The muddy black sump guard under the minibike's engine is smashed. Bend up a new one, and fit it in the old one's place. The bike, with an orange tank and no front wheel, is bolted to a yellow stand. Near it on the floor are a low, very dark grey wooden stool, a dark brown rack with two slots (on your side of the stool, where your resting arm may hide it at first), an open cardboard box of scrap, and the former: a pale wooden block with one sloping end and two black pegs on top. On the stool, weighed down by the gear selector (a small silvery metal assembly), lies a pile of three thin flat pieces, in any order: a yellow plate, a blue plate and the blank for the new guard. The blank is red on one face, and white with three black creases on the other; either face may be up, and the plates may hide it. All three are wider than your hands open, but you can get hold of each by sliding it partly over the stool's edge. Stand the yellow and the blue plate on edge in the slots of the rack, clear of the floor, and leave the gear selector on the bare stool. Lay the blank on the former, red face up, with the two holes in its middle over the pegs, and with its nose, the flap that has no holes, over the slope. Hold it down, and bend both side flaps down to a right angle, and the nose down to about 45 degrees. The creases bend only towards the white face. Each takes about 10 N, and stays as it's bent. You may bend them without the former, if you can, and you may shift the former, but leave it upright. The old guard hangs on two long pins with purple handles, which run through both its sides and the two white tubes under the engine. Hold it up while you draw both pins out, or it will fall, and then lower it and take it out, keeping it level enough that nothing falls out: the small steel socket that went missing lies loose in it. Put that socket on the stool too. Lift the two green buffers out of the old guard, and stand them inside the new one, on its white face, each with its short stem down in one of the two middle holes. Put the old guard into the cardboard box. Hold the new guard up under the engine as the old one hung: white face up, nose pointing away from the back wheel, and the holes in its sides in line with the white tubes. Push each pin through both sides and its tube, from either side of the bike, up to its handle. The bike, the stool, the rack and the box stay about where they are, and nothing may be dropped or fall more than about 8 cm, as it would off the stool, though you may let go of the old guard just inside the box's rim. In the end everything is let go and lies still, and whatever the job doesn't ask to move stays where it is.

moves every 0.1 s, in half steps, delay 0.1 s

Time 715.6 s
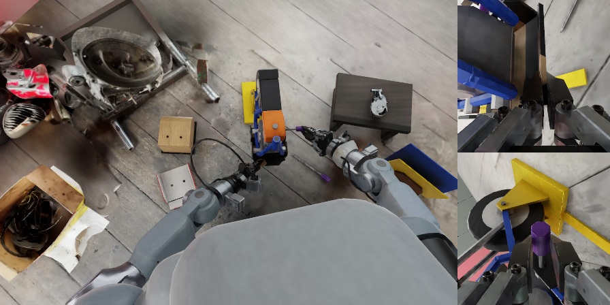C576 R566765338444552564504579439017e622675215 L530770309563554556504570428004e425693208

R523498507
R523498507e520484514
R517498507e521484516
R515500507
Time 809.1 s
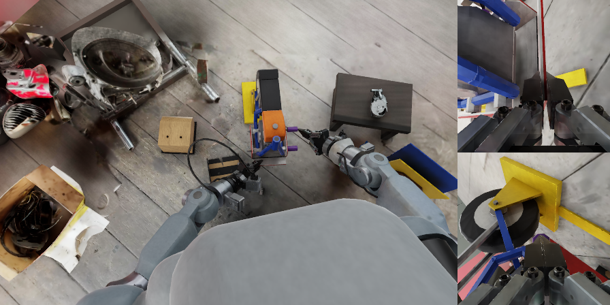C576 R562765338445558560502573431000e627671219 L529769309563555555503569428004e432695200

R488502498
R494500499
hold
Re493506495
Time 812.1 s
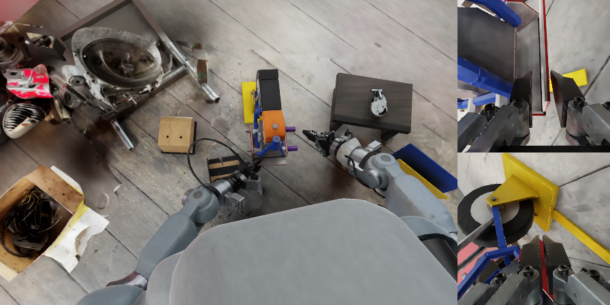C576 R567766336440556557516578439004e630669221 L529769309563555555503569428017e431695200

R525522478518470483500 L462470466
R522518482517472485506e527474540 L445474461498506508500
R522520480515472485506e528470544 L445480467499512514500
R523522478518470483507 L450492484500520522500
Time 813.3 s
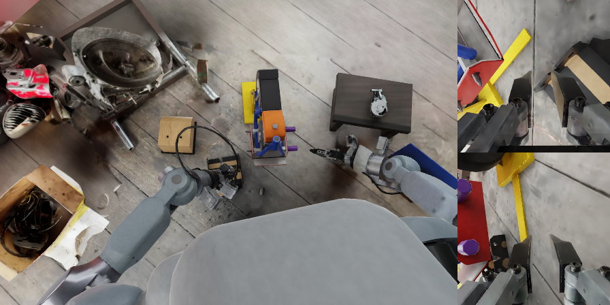C576 R575776320428561534564577498018e638660238 L507769300551581528448555435020e412687211

R510514482517470485500 L461514501499526528500
R506512481517470485505 L459514500498526530500
R503510482520472483500 L462514499497528528500
R498510479519470485505 L465514499497528528500
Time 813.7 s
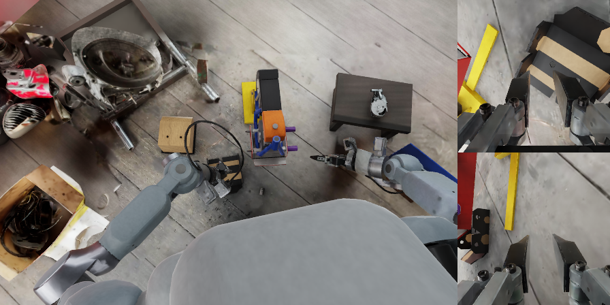C576 R576779315429565526570568522023e639659240 L499772299538591518427541446022e411686220

R492508476517470485500 L461516501498526530500
R488506479517470485500 L465516499499526528500
R484506477519470485500 L464516499497526528500
R476504477519470487505 L462516499497526528505
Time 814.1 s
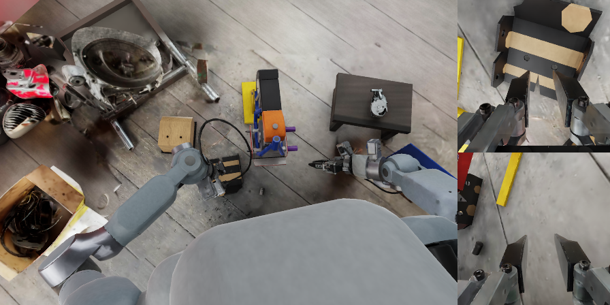C576 R573782309432571519569554548027e640657242 L491775298519598509410521463022e413686230

R474504475519468487505 L461514501499528528505
R468502475519468485505 L462516499498528530505
R462500474519470485500 L462516499496526530500e503484558
R450496472519470487500 L478510500497514516500e492478549
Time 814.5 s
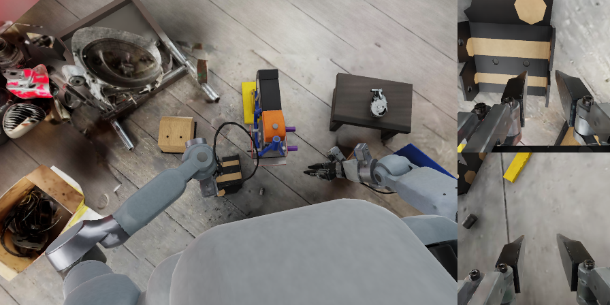C576 R569784304436575514563541566032e640656243 L484778297503600506402504479027e414685236

R447496471517468487500 L487504506501504506500
R439494470517468487505 L491502502
R434492471519470487505 L494502499e488484518
R429492466518470489505 L494500501e485480524
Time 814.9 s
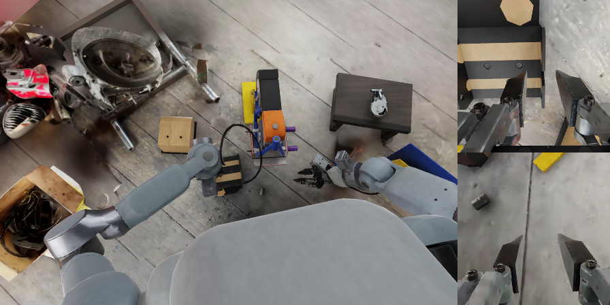C576 R559784297442581510550525583035e640655244 L483779297499600505401500483028e414683242

R425492465516468489500 L489500502
R429492468516472489500 L494500501
R439492476514476492500e489522496 L496500499
R451494478509480494500e489520494 L496500501e491486517
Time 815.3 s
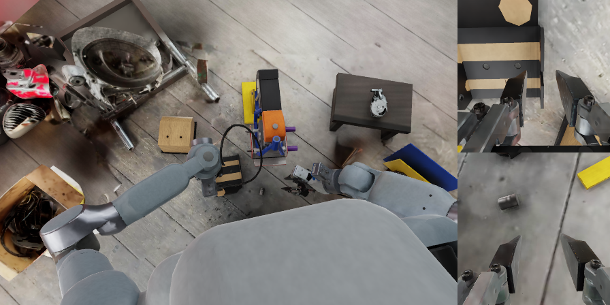C576 R545784289448585509531509595038e639658245 L483779297498600506401499484028e412681245

R471496490505490497500 L496500501e490482520
R475496491505492497500 L491500504
R479498492507490495500 L492502500
R473494491507490497500 L494502501
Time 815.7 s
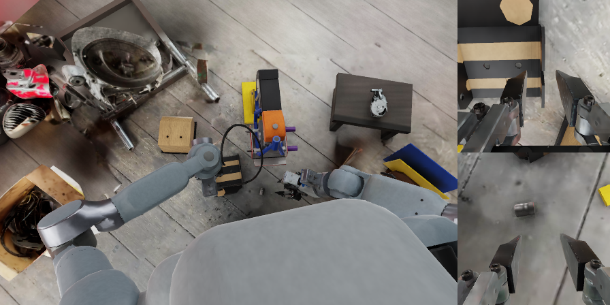C576 R541784287451587508525505597038e638660244 L483779297499600506401500484028e411679247

R479496492504492499500 L494502501
R482496497504494499500 L494500501e493488515
R484498497505494497500 L494500501e493486517
R485498495504494499500 L491500502
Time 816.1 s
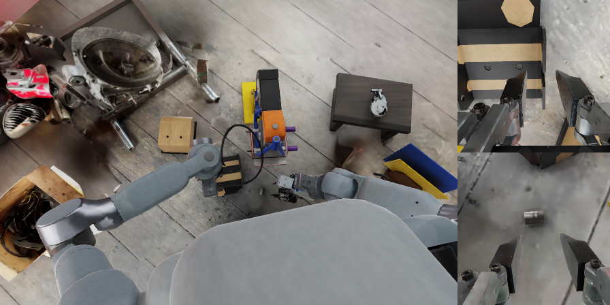C576 R538784285452587508519501598038e637662244 L483779297499600505401500483028e411678248

R483496495504494499500 L496502501
R490498498 L496502501
R492496500 L496500501
R497498504 L496500501e496492509
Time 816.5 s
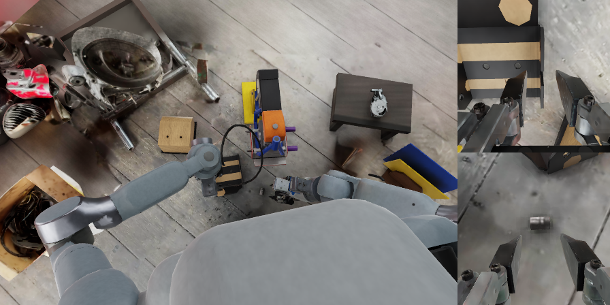C576 R535784283453588508516499599038e636663245 L483779297498600506401499484028e410677249

L496500501e496492509
L493500503
L494502501
L494502501
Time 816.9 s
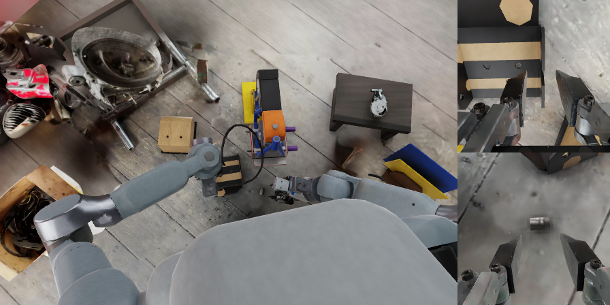C576 R535784284453588509516499599038e636663245 L483779297498600506401499484028e410677250

L496500501
L496500501
L496500501
L496500499
L496502499
L496502499
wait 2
R492520500 L498524500
R485538501 L498542498
R490534498 L499536494
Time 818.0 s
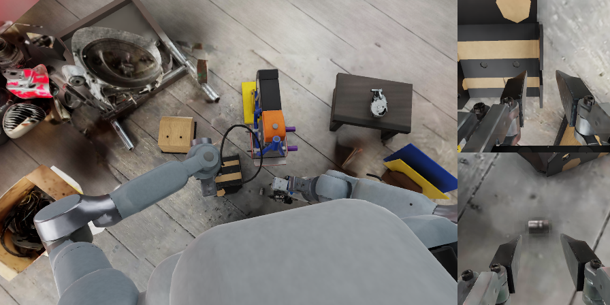C576 R534786284452587509516499599038e635665245 L482781298498600506401499483028e410677250

R496528501 L499532494
R493524503 L500530500
R491524502 L501532496
R494520501 L501526496
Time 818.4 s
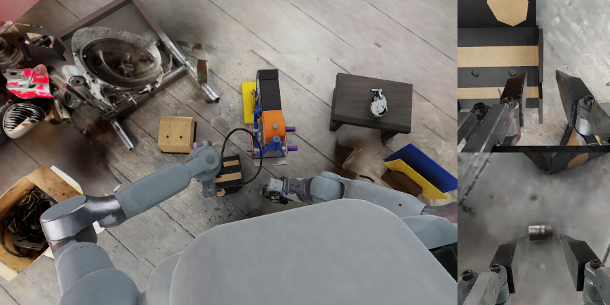C576 R531792284452588509516499599038e631670245 L482788298498600506401499483028e412678250

R496516501 L501520496
R496514501 L501518496
R498512502 L502518498
R498512500 L503518496
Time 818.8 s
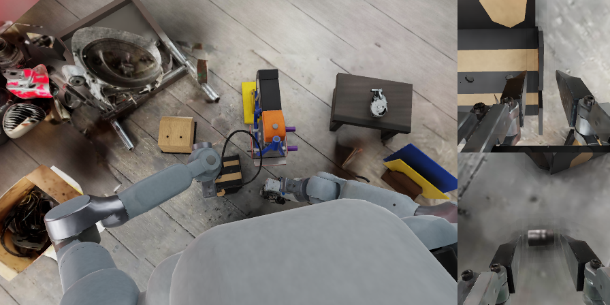C576 R530794285453588509516499599038e629672245 L482791298498600506401499483028e414679250

R498512500 L503516496
R498510500 L503512496
R500506500 L503506496
L503502496
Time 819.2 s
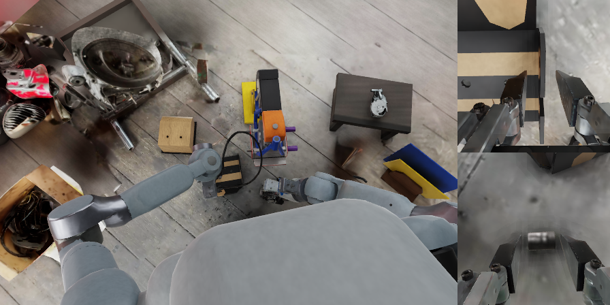C576 R529796285453588509516499599038e628673245 L482793298498600506401499483028e415680250

L503502496
L503502496
L503502496
L503502496
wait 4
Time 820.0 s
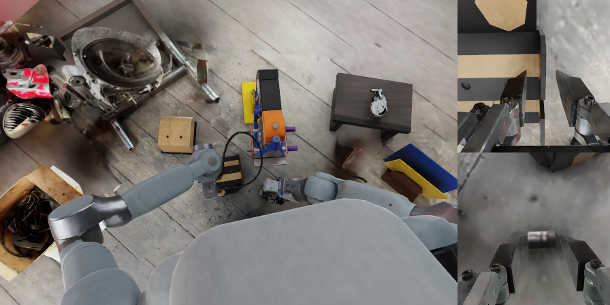C576 R529796285453588509516499599038e628673245 L482794297498600506401499483028e415680250

hold
R500500500500502500462 L500500500500500500472
R500500500500502500462 L500500500500500500472
R500500500500500500473 L500500500500500500481
R500500498500500500476
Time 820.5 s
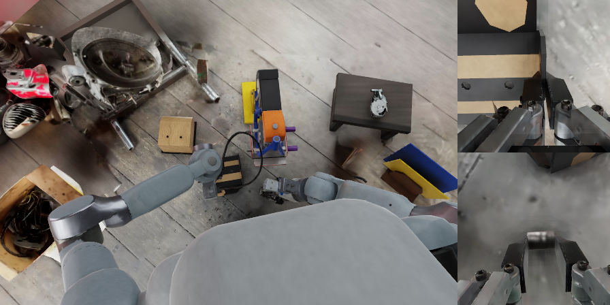C576 R529796285453588509517499599025e628672245 L482794297498600506401499483004e415680250

R500500498500500500476
R502500500500500500476
R519468498 L499464494
R538438495 L500428488500498500496
R563428510 L487406491501484496496
R575432525500502500490 L474402495503472494496
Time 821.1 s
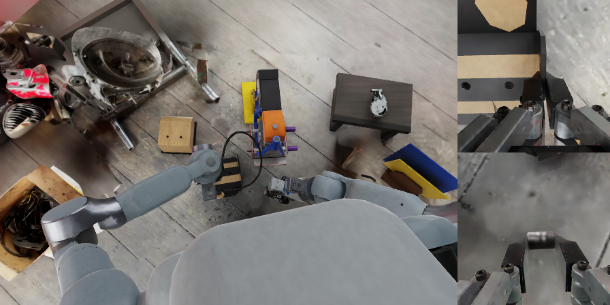C576 R534789285453588509517499599025e633666245 L481786294498600504402498481004e411678249

R575446533 L462420495503470496496
R565458531 L473438493501474496496
R558466528 L475448493500476498496
R541478520 L482466499500484498496e474474499
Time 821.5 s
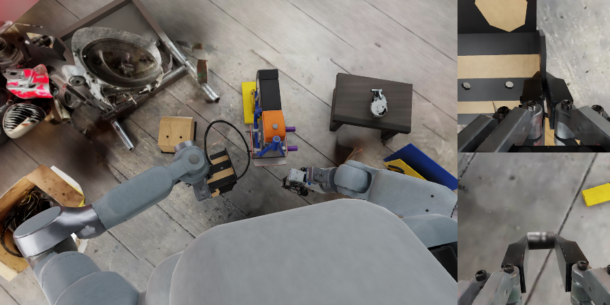C576 R548778291453588509517499598025e641653247 L475772293498600504408500462004e402673243

R540478522500502500490 L482466497500484498496e471470501
R548472526 L470458498502478498496
R564470539 L464450495502474498496
R544482525 L478464500500484498496
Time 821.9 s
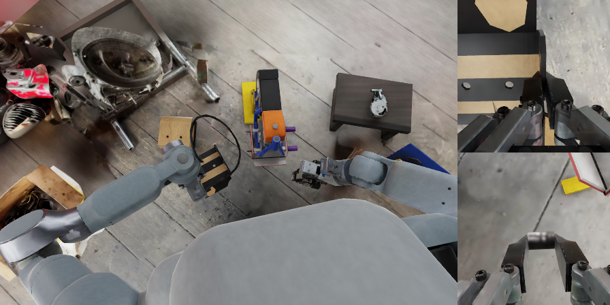C576 R556773296452587509518499598025e644646248 L470765291499600504414501449004e397668241

R541482530500502498490 L480466496500484498496e474468497
R545476539 L473462495500478498496e467460493
R559470554 L460454496502476498496
R539480538 L478468500502484498496
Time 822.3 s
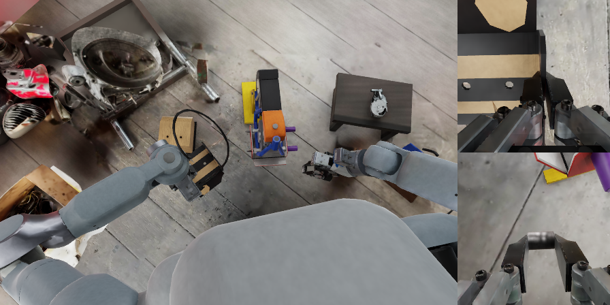C576 R565769302452587509518500598025e646640250 L465758289500600503422502437004e391662238

R537484540e502490498 L476468499502484498496
R540480547e502492498 L469464492500478498496e472460484
R551476561 L457460492500474498496e465450479
R537484540 L471470501502484500496
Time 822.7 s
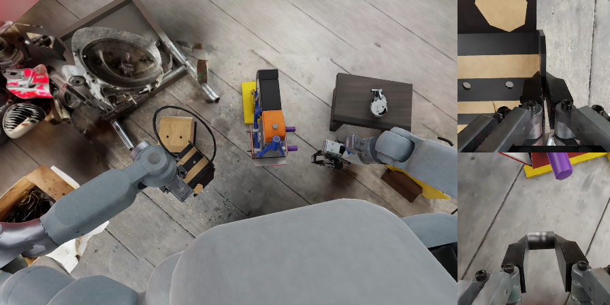C576 R572765310452587509518500598025e647637251 L459752287501600503432503427004e386656234

R536484546 L472472499500484500496
R537484552 L464466495500478498496
R545480572 L452462497502474498496
R529486550 L472474497502484498496
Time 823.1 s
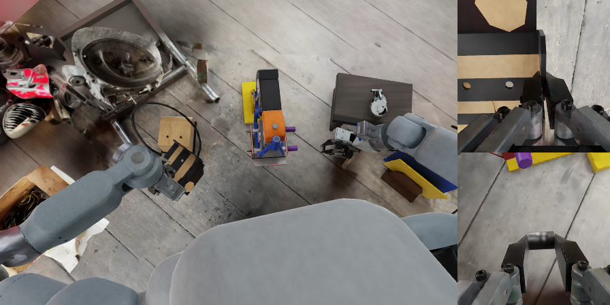C576 R580762319453588509518500598025e647637252 L452746286501600503443503418004e382649230

R529486549 L471476494500484498496e481462482
R532484553 L463472491500478498496e479452473
R543480570 L446466496502474500496
R531484551 L468476496500484500496
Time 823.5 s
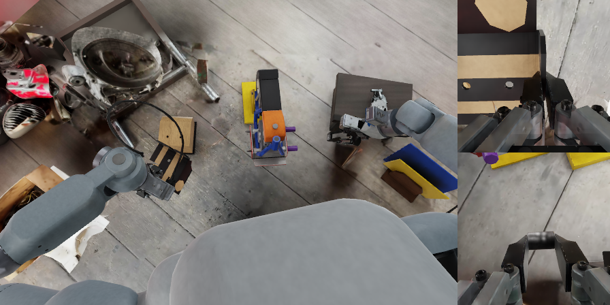C576 R586759328453588509518500598025e646640254 L445741284502600503455504411004e378642224

R529486549 L466476497502484500496
R532484553 L459474492500478498496
R541480569 L445470491500474498496
R530484553 L464478497500484500496
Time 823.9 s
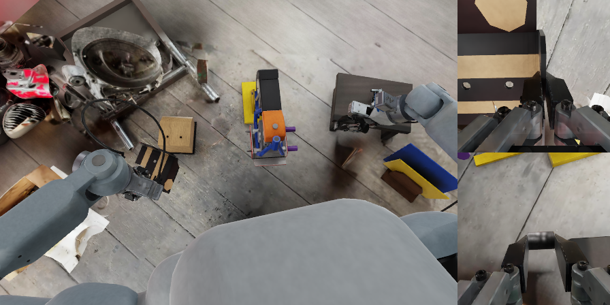C576 R592757338453588509518500598025e644643257 L438737282503600503468504405004e376635217

R529486550 L464480497502484500496
R534484556 L459476492500478498496
R543480570 L441472488500472500496
R531486549 L462480495502482500496
